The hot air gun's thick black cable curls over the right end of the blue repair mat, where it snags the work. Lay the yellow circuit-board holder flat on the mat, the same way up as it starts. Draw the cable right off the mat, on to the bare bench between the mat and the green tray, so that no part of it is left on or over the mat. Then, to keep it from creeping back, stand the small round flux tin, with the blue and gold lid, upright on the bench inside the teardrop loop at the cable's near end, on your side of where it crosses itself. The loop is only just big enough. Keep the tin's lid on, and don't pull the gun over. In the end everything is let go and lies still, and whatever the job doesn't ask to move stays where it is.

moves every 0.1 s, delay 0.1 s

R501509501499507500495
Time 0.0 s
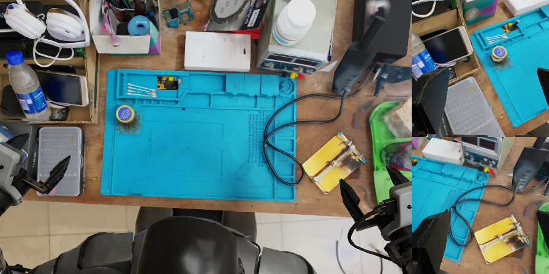C584 R577655252476558578596503528080e579651185 L439660263539561569589495455080e425656200

R502519502499514500495
R500528500497518501493
R500533499495519501495
R498531500495518501492
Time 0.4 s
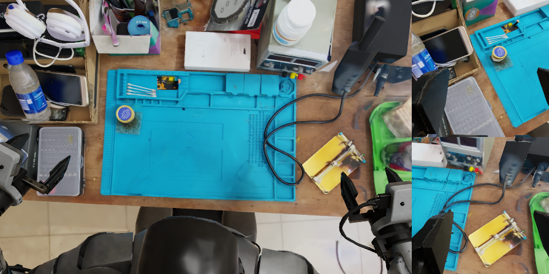C584 R579661253491558581600502509073e579655185 L439660263539561569589495455080e425656200

R497527503498518501494
R498526504499519501492e479472469
R499524506501520501495e485473478
R498522509503519501493
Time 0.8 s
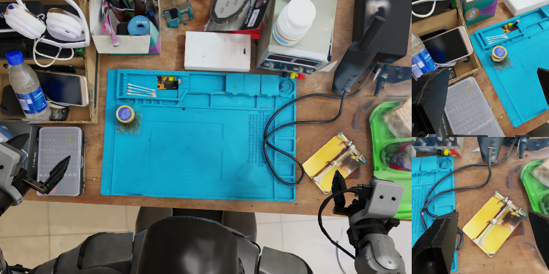C584 R580673252512564576599501484063e573652176 L439660263539561569589495455080e425656200

R499523508503520501495
R500526504500521501492
R500529501498521501494e508510511
R501530500497521501492e510514514
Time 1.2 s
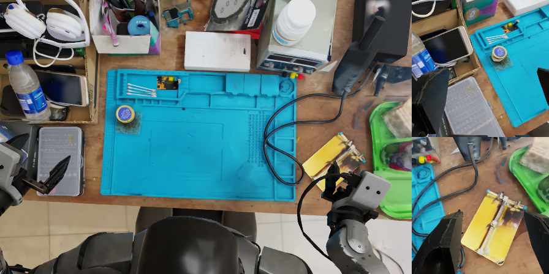C584 R581681255530562572591503460055e573653177 L439661263539561569589495455080e425656200

R500529499498521501495
R499519499499513501500
R498518498498511500495
R499517498498511499495
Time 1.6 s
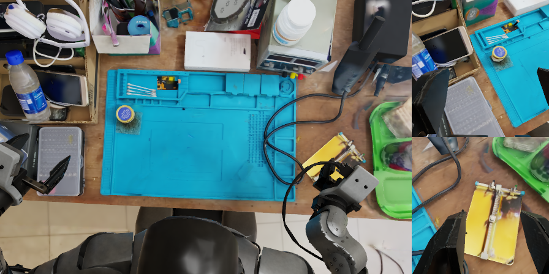C584 R582690255544564562580502440048e575659182 L439661263539561569589495455080e425656200

R499516501499512500500
R499512498498508500500
R499509499499506500495
R499507499500505499495
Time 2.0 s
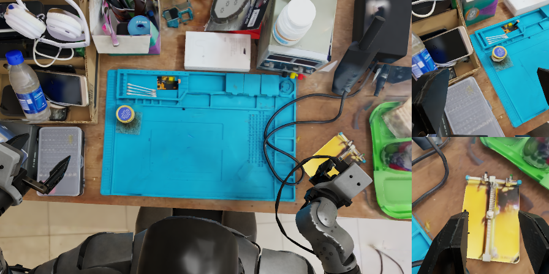C584 R583695255552566554572501430044e575666186 L439661263539561569589495455080e425656200

R498506501500505499500
R498506501500505499500e500508507
R498506502500505500500
R499506501501505500500
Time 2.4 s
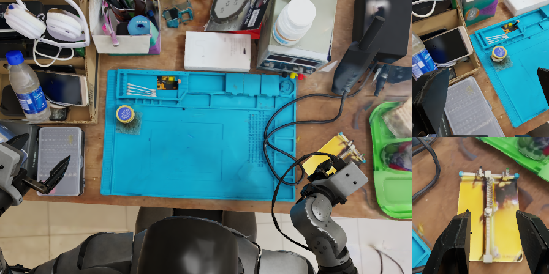C584 R583699255556566549566500425041e574670188 L439661263539561569589495455080e425656200

R498503501501503500500
R498500501
R498497503
R498497503
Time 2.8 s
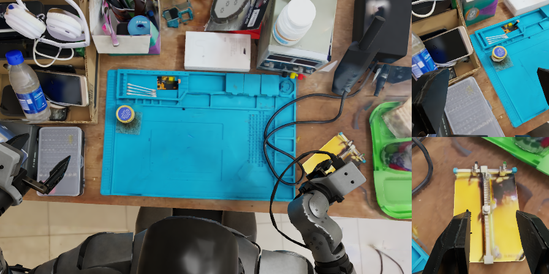C584 R583701254558567546563499422041e573672189 L439661263539561569589495455080e425656200

R497496503
R497496502
R497496502
R498498501
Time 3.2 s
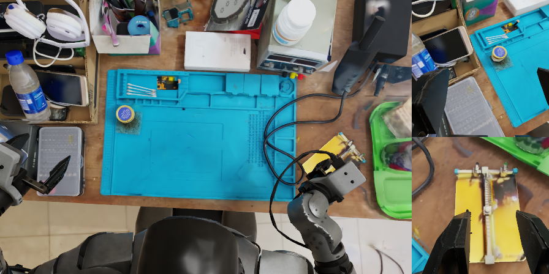C584 R583700255558567547563500422041e573672190 L439661263539561569589495455080e425656200

hold
hold
hold
hold
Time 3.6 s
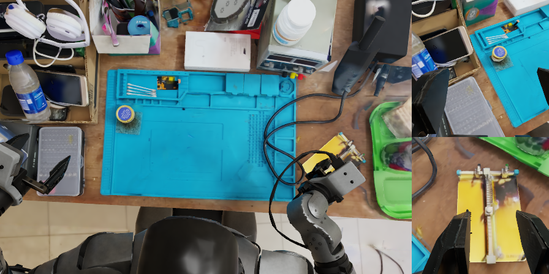C584 R583700255558566548563500423041e573672190 L439661263539561569589495455080e425656200

R504508504500501500494
R507514507500501500494
R509515508
R507514505
R505513504
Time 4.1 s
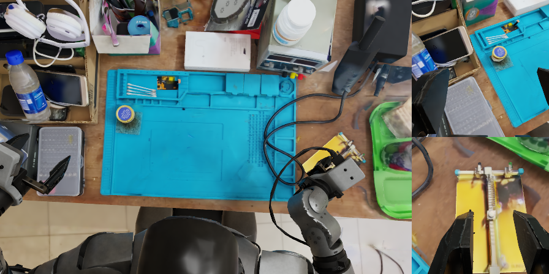C584 R585704257558566547563500422035e573674191 L439661263539561569589495455080e425656200

R504511503
R503507503
R502506502500500499494
R502506502500500500494
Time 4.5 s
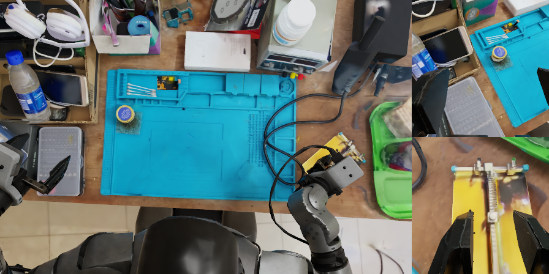C584 R586707258558566547563500422034e572675191 L439661263539561569589495455080e425656200

R502507502
R502508502
R501507502
R501503501501500499469
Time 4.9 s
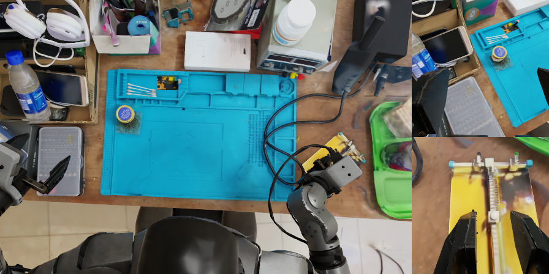C584 R586710258558567546562500422030e571676191 L439661263539561569589495455080e425656200

R501501501501499499469
R501500501500500500484
R500500501500500500491
R500500501500500500491
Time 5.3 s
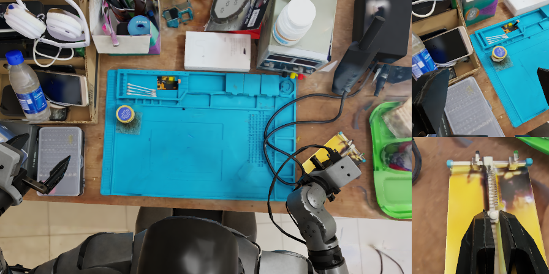C584 R586710258559566547563500422010e571676191 L439661263539561569589495455080e425656200

R500500501500499500491
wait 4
R499491503
R498481506
R498472509
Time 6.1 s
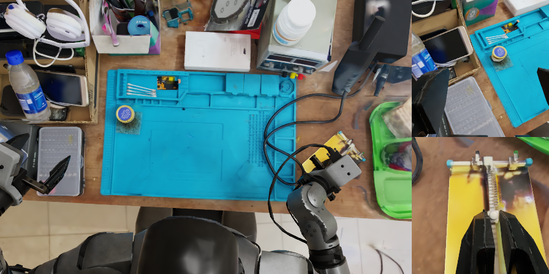C584 R586709259558567547563499423010e572675192 L439661263539561569589495455080e425656200

R498469509
R499480505
R500490502
R502496500
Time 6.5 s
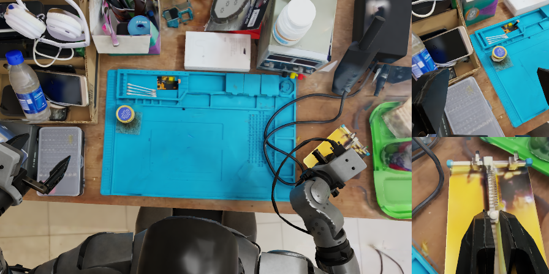C584 R584702261557567548564500423010e575674196 L439661263539561569589495455080e425656200

R502496501
R502496501
R502496501
R501497501
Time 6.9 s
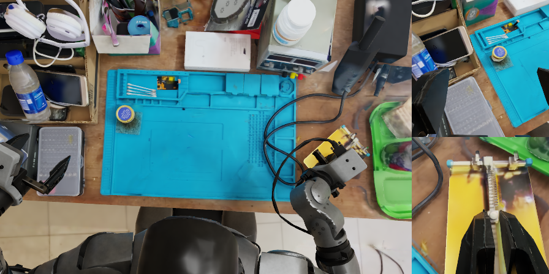C584 R585702261557567547564500423010e575674196 L439661263539561569589495455080e425656200

R501498501
hold
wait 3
R489499505500494500491
R477499510500486500491
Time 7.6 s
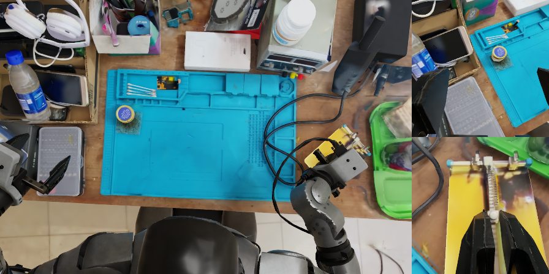C584 R585701261558566548564500423010e575674196 L439661263539561569589495455080e425656200

R466501514500480500491
R461502515499477500491
R460502516499476501491
R459502514499476501491
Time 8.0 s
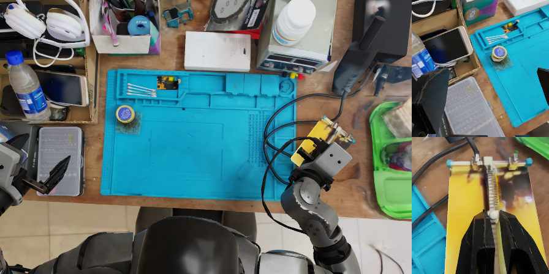C584 R574700266547565560579500439010e575674198 L439661263539561569589495455080e425656200

R459504512498476501491
R459504510498476501491
R460504508498476500491
R459504505499476501491
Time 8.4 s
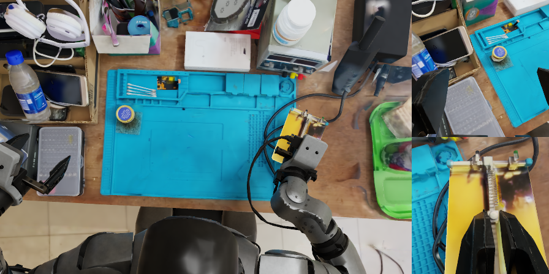C584 R561700271528565571593500463010e577674203 L439661263539561569589495455080e425656200

R458504502499476501491
R457504500499476501491
R455504497498475500491
R455505494498475500491
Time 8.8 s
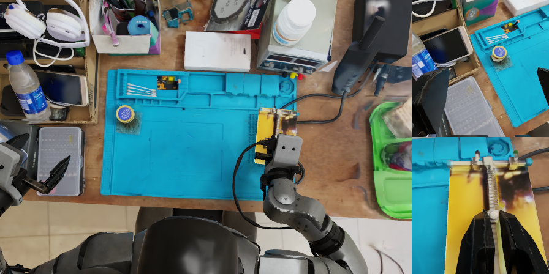C584 R547700272508565576600500490010e577675206 L439661263539561569589495455080e425656200

R455506490498476501491
R456506489498476501491
R458505489498477501491
R463506489498479501491
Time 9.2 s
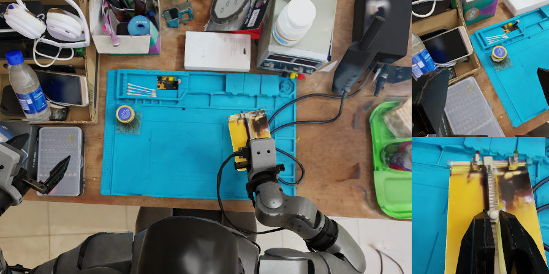C584 R533701270487565575598498519010e576676210 L439661263539561569589495455080e425656200

R471506490498483502491
R479510492498489502491
R484512494499493501491e492509498
R487513495499495501491
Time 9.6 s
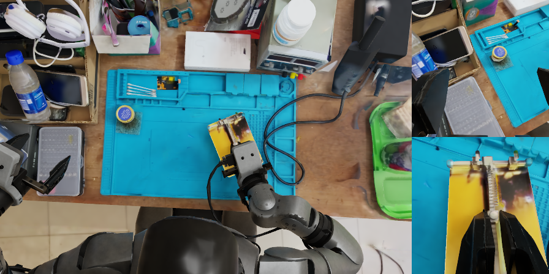C584 R525703267474565571594499535010e575677213 L439661263539561569589495455080e425656200

R491510496498497501491
R494508497
R494509496
R495510496
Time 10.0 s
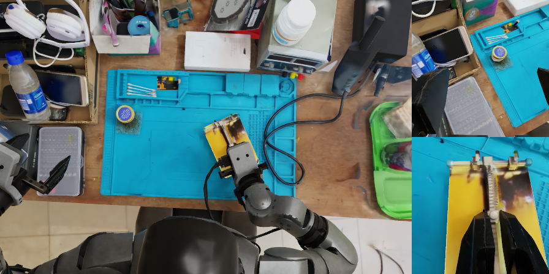C584 R524706267473565570593498538010e574679211 L439661263539561569589495455080e425656200

R494510497
R494509498
R494507497
R494505497
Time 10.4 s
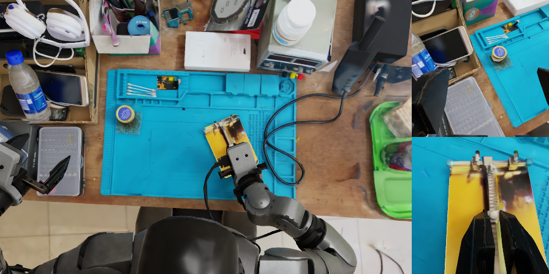C584 R524709267473566570593498538010e573679210 L439661263539561569589495455080e425656200

R494502497
R494501497
R494501497
R494501497
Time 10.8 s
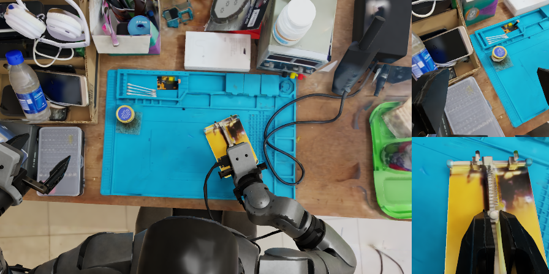C584 R524709267473566570593498538010e573679210 L439661263539561569589495455080e425656200

R495501497
R497501498
R498500498
hold
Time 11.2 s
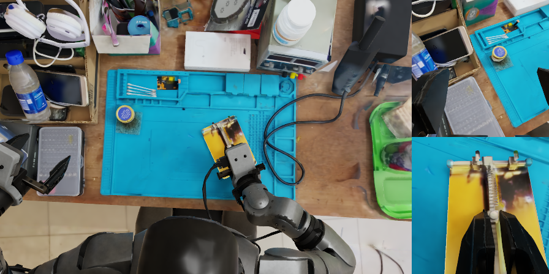C584 R522709266471566570592500538010e573679210 L439661263539561569589495455080e425656200

hold
hold
R499500500500499500517
R499500500500499500517
R500500500500500500512
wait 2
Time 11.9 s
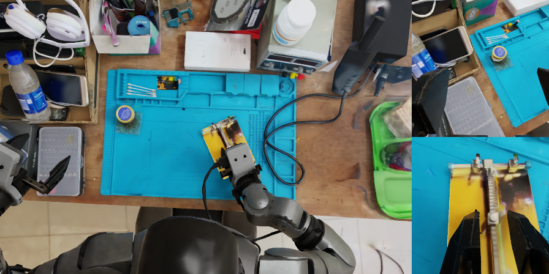C584 R522709267471565570592500538024e573679210 L439661263539561569589495455080e425656200

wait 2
R501490499
R502479499
R515479496499498499500
R530487491498497499500
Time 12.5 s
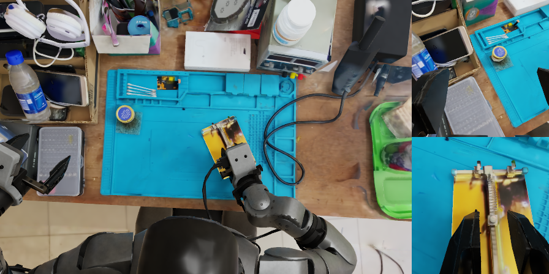C584 R523705266471566569592500539024e574677210 L439661263539561569589495455080e425656200

R531493492
R525492497500498501500
R524493501
R526496500501499499500
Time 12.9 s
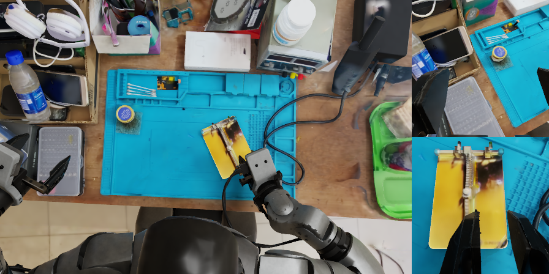C584 R533704261469570564591501542024e581666204 L439661263539561569589495455080e425656200

R523496502
R518495505503499499500
R516496504502499499505
R515497504502500498505
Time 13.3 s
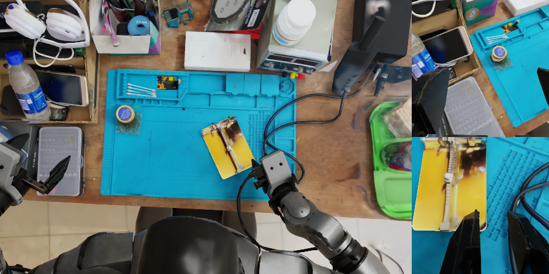C584 R539704260468571563590502543025e583658198 L439661263539561569589495455080e425656200

R514498503
R512498503
R512499503501500498500e502487499
R513499503e502486500
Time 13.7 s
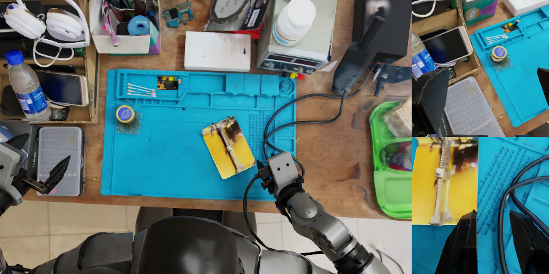C584 R543704260468571563590502543029e584655197 L439661263539561569589495455080e425656200

R512499502
R509498503
R507497505
R505498504
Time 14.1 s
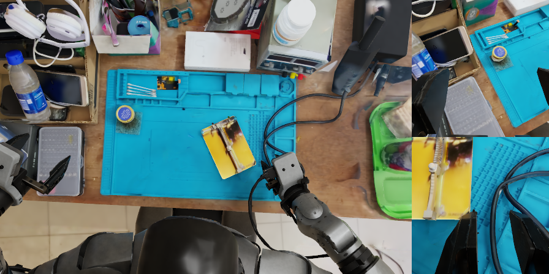C584 R545704259468571563590502543029e584652196 L439661263539561569589495455080e425656200

R505499503
R505499503
R505499503
R504500502
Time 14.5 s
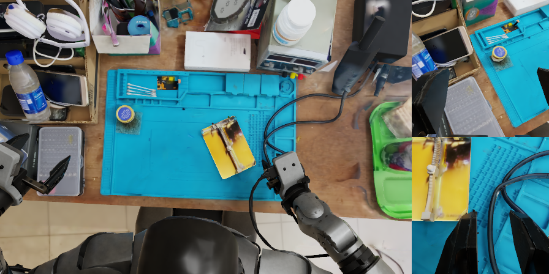C584 R545704260469571563590501543029e584652196 L439661263539561569589495455080e425656200

R502500501
hold
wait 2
R499503500499501500494
R498505501499503500494
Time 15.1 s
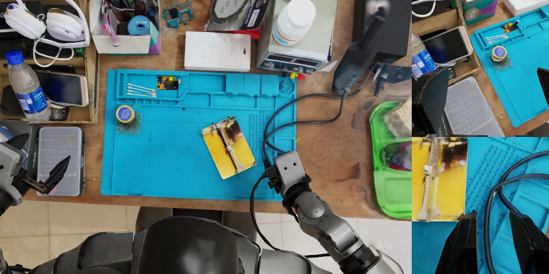C584 R546704261469570564590500543028e584652196 L439661263539561569589495455080e425656200

R497509499498504500500
R497511497497505500500
R496511497497505500500
R497510497497503500495
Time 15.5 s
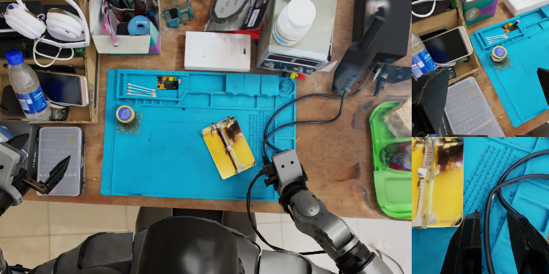C584 R546705262473570566592499539024e584655197 L439661263539561569589495455080e425656200

R497510496498501501495
R498511496
R498510498
R497509498e500504503
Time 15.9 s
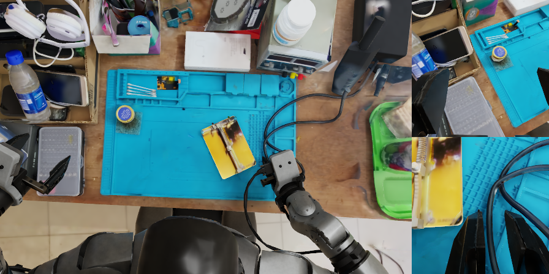C584 R545709261475572565593500537019e583658197 L439661263539561569589495455080e425656200

R498506499e501501503
R498505499
R498505499
R498505499
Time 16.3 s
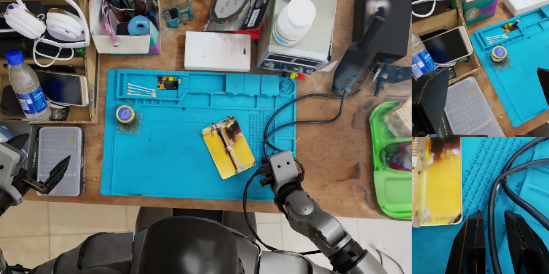C584 R545711261474572565593500537019e583659198 L439661263539561569589495455080e425656200

R498506499
R497504499
R497503499
R500500500500500500500
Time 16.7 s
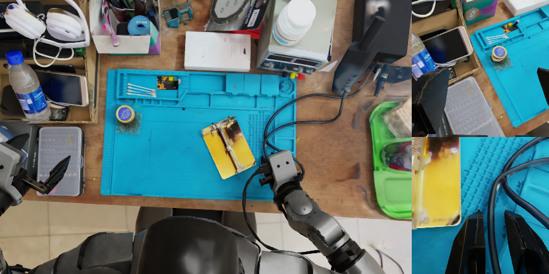C584 R545712261474571566593499537019e583660198 L439661263539561569589495455080e425656200

hold
hold
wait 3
R499500499500500500480
R499500499500500500480
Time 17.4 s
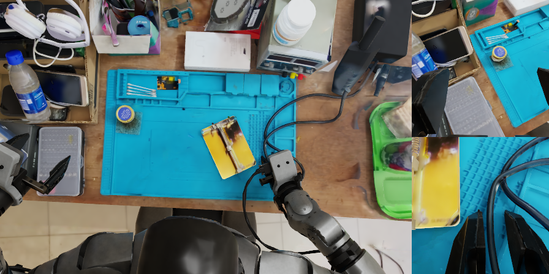C584 R545712262475571566593499537013e583660198 L439661263539561569589495455080e425656200

R499500500500500500493
R499500500500500500494
R499500500500500500494
R499500500500500500494
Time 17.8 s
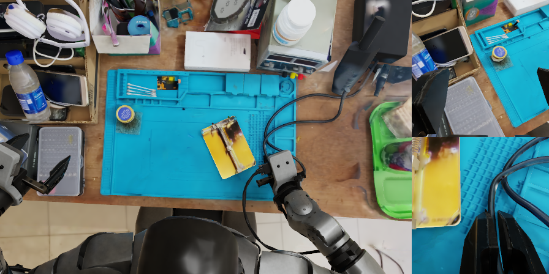C584 R545712261475571566593499537006e583659197 L439661263539561569589495455080e425656200

R503494495499497501494
R507487491498494501494
R517487484499491501494
R522489482502488502494
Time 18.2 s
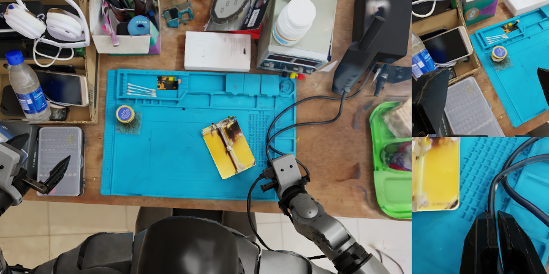C584 R548711257472574561591500541006e584654196 L439661263539561569589495455080e425656200

R519492492505491501494
R522492495506489499494
R526493490505488499494
R525496489503491498494
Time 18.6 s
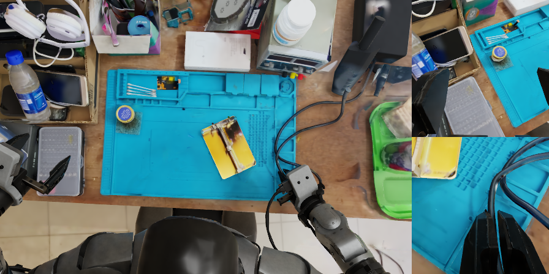C584 R554709251463573558586503551006e583644192 L439661263539561569589495455080e425656200

R527495491504489498494
R531497487503488499494
R528499488501491499494
R530499488501491498494
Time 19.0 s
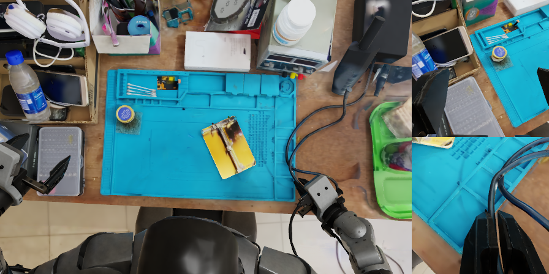C584 R563709246456572554578502562006e581642188 L439661263539561569589495455080e425656200

R534499485501488499494
R530499488501491498494
R530502487500492498494
R528503487499493499494
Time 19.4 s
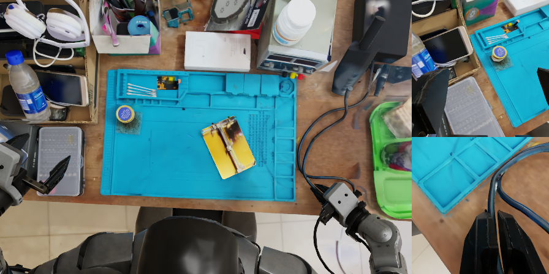C584 R572708242449571548569500573006e581645188 L439661263539561569589495455080e425656200

R527502490500495499494
R524503489499496499494
R521503491499496499494
R521503492499496498494
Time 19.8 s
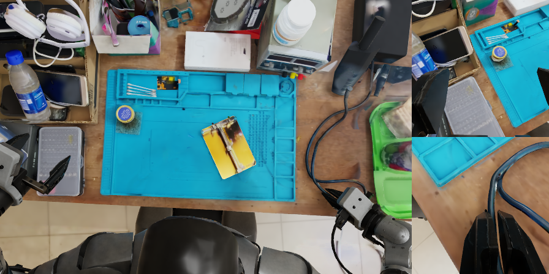C584 R579709240444570544562500579006e582650190 L439661263539561569589495455080e425656200

R518503492499497498494
R515502493
R513503494499499499494
R512504495
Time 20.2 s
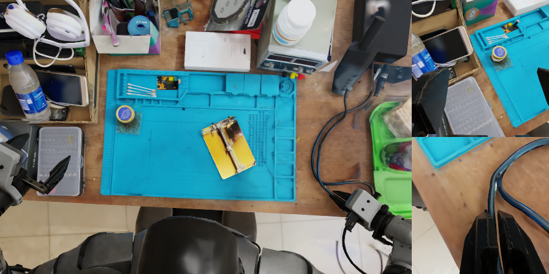C584 R583710239442570541558500582006e582654192 L439661263539561569589495455080e425656200

R512504496499500499494
R512504495499500499494
R511504496
R509503497
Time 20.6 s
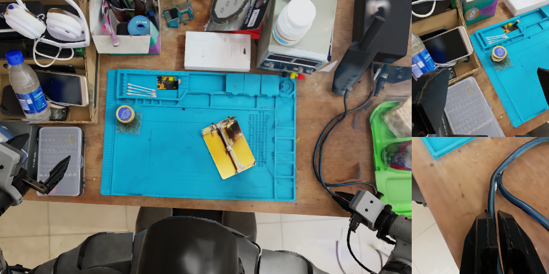C584 R585711238440570539555500583006e582657194 L439661263539561569589495455080e425656200

R507501497
R506500498
R506499498
R506499499
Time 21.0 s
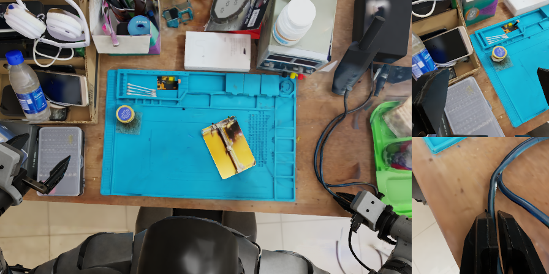C584 R586712238440570539555501583006e582659195 L439661263539561569589495455080e425656200

R505499499
R504499500
R503499501
R503499501
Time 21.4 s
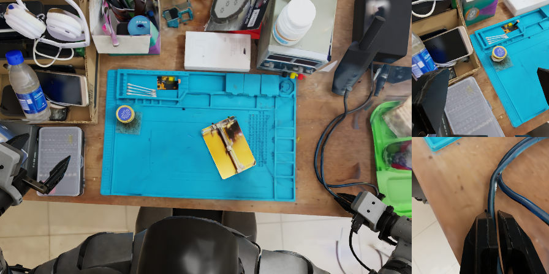C584 R586712237441571539556501583006e582659195 L439661263539561569589495455080e425656200

R502498501
hold
hold
hold
